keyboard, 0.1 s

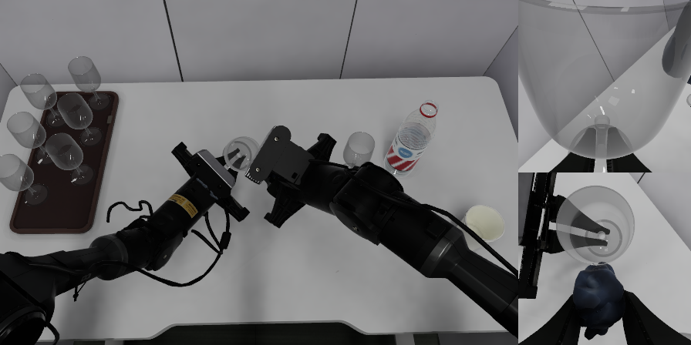R 25 597 318, -40 73 55, 56 -27 78, 28. L -44 672 386, 55 23 80, 68 43 -59, 7. Camera 866, 0 88 47, 100 0 0

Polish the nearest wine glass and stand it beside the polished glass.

R> d1 r5 s3 x28 L> x7
